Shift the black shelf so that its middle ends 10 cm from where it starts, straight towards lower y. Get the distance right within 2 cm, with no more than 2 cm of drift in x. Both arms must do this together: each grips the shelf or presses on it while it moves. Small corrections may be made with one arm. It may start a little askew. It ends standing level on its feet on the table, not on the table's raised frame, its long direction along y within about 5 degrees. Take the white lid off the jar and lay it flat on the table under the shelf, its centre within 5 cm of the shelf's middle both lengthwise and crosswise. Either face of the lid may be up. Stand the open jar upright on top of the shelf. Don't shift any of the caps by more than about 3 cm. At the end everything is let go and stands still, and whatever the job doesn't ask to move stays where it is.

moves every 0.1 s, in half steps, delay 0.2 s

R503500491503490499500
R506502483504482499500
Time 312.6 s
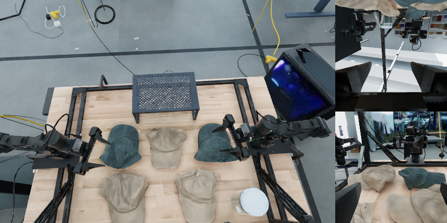C563 R549684309403499477477506597080 L444687296597502478522499597080

R510502472507470498500
R512504466510464497500
R512504464509462499500
R514502460509460499500
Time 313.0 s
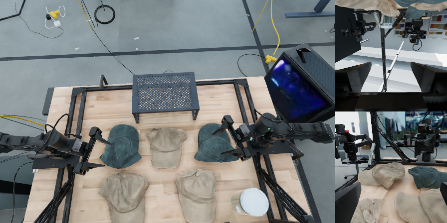C563 R550684306407501464464504593080 L444687296597502478522499597080

R515504463509460499500
R514504465511462498500
R515502463509460499500
R515502463509460499500
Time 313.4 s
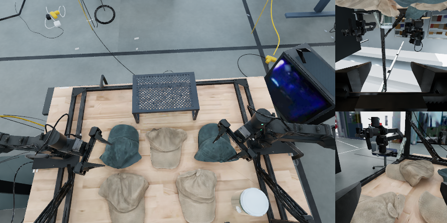C563 R554685297422506437437499578080 L444687296597502478522499597080

R514504465509460499500
R514502465509460499500
R517504468510462497500
R521506469509462499500
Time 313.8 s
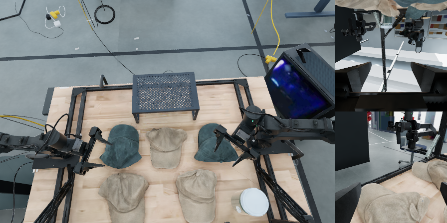C563 R556685291439510421421496561080 L444687296597502478522499597080

R524510472509462499500
R526508473509460499500
R528510474508460496500
R528508474507460498500
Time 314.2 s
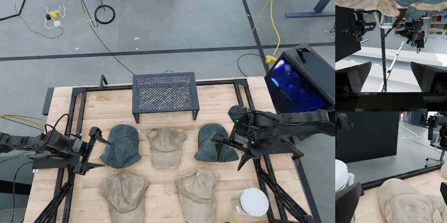C563 R560688285466518408406495534080 L444687296597502478522499597080

R527508476508462501500
R529510476509460499500
R529510476509460499500
R529508476508462496500
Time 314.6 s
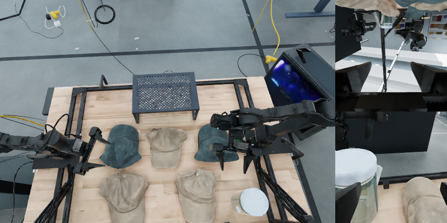C563 R566690280494524403400496506080 L444687296597502478522499597080

R527510478508462496500
R527510478507462498500
R523508483506468500500
R520506486505474498500
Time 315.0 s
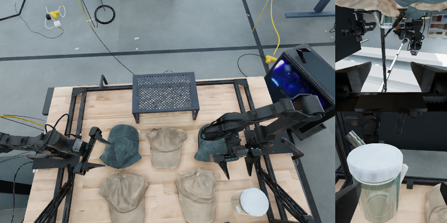C563 R572691276517528406402498481080 L444687296597502478522499597080

R509502493503486499500
R503500497
hold
hold
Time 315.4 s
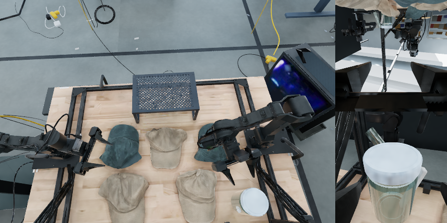C563 R575692273532530410406499466080 L444687296597502478522499597080

hold
hold
R509510486501496498500
R514518473500490500500
R518522466500488500500
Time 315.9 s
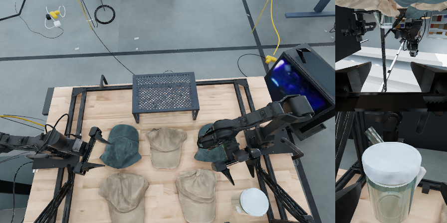C563 R575693273533530411406500466080 L444687296597502478522499597080

R513516469499490502500
R514512473500492500500
R511510481500494500500
R506506489
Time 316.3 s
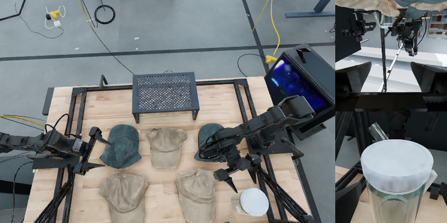C563 R578697267538531413409499460080 L444687296597502478522499597080

R505502491
R506500489
R506500487
R504500489
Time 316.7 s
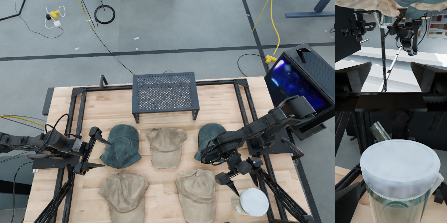C563 R579698264540531414409500458080 L444687296597502478522499598080

R503500492
R504498495
R505500493
R503500492
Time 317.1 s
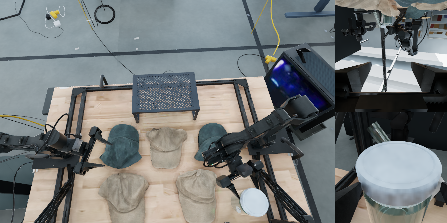C563 R580698262540531414409499458080 L444687296597502478522499598080

R503500492
R503498497
hold
hold
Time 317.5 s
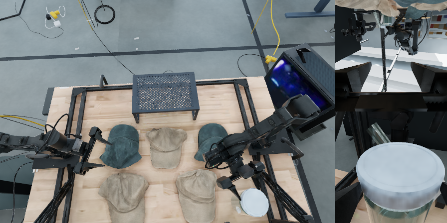C563 R581698261540531414409500458080 L444687296597502478522499598080

hold
hold
hold
R500500500500498500494
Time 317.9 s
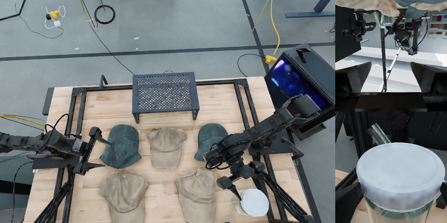C563 R581698261540531414409500458080 L444687296597502478522499598080

R500500500500498500494
R500500500500500500489
R498500499500500500494
R500500500500500500494
R500500500500500500494
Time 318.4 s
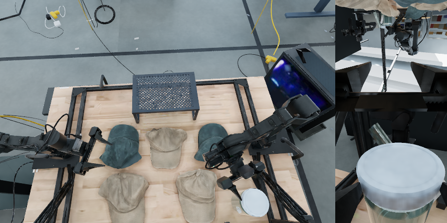C563 R581698261540531414409500458079 L444687296597502478522499598080

R500500500500500500504
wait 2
R497488501
R499476504
R498462506
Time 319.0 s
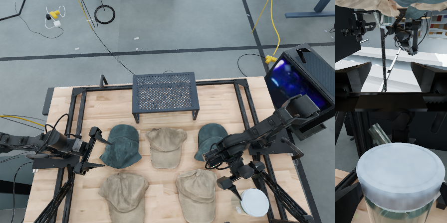C563 R580697261540531414409499457079 L444687296597502478522499598080

R498452506
R499454504
R499464504
R499482502
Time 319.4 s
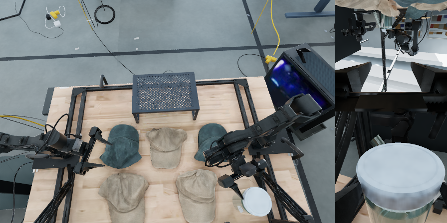C563 R580689262541531414410501457079 L444687296597502478522499598080

R499494502
hold
hold
hold
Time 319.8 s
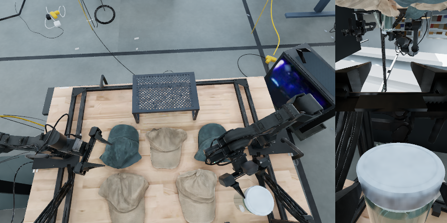C563 R580687263540531414410500457079 L444687296597502478522499598080

R485476499500510500500
R470454500498518499500
R453432501498528499500
R444426502500534500500
R439428506500538500500
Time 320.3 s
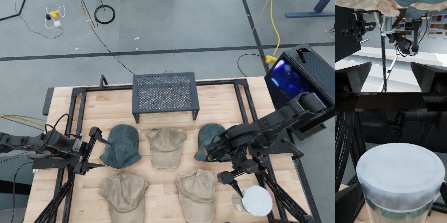C563 R575680263531531410405499467079 L444687296597502478522499598080

R435434509500538500500
R437444512498538499500
R435450516498540499500
R434456519498540499500
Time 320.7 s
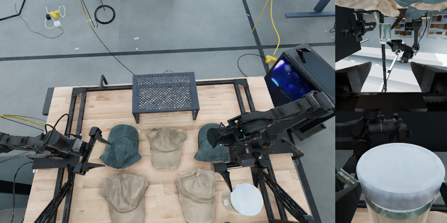C563 R563668264508531405400500491079 L444687296597502478522499598080

R435458524500538500500
R435466528500538500500
R438474533500540500500
R436478537497540501500
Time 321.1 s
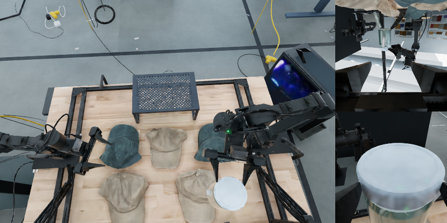C563 R548659269480530407402500521079 L444687296597502478522499598080

R438478540498540499500
R439480540500540500500
R441480543500540500500
R444484551499538502500 L509490518501500503500
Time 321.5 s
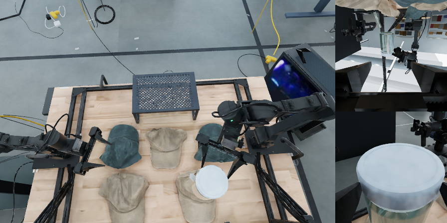C563 R537655275458530414410500544079 L444687296597502478522499598080

R447486556497538501500 L516480533502498505500
R452492560498540499500 L525466551502500505500
R453494562500540500500 L530462561502498507500
R456496565500540500500 L533458569504498508500
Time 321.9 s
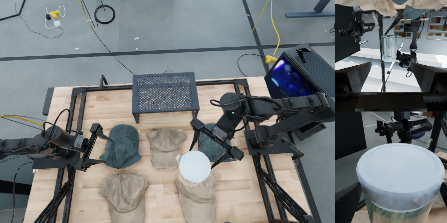C563 R526653286436529429426500567079 L446685301598504479521499598080

R456494565499540502500 L535458569504498508500
R458496566497540501500 L535458571503498510500
R462498567498538499500 L533456569501500509500
R469498572498538499500 L535460571501500509500
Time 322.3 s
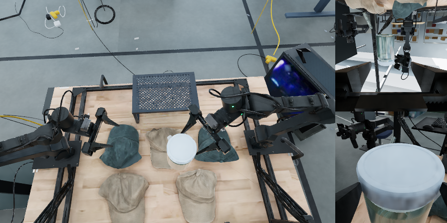C563 R518652298419529449447500585079 L453677314598510480520499598080

R474498576500540500500 L536462574501498509500
R479500578499540502500 L536468574502498507500
R483502581499540502500 L534478579
R484502583498540499500 L533488581501502503500
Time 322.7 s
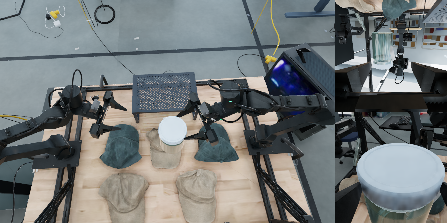C563 R511652315408529475474500597079 L461669331597518481519501598080

R484500581498538499500 L533494583
R487502580500538500500 L533500583
R493506582500540500500 L532500585
R499506582499540502500 L532500585500502500500
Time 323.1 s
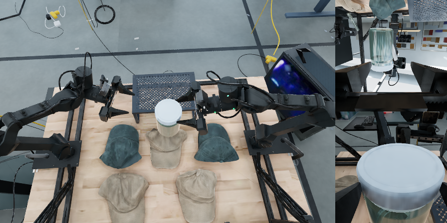C563 R509653329405530497497500600079 L467668345596519480520501598080

R505510584499540502500 L532500585
R507512583499538502500 L533500583502504501500
R510514582498538499500 L533500581
R511518578498536499500 L539502564500508500500
